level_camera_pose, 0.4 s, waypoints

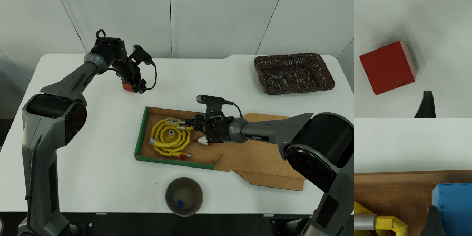R 113 687 363, 6 84 53, 99 2 -14, 51. L -154 643 501, 12 97 19, 69 6 -72, 63. Camera 750, 0 87 49, 100 0 0
R528672341506584553599502486051 L462661375512597519569506428063

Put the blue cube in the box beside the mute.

R528675341507585553599500487037 L454661384513596526584503446070
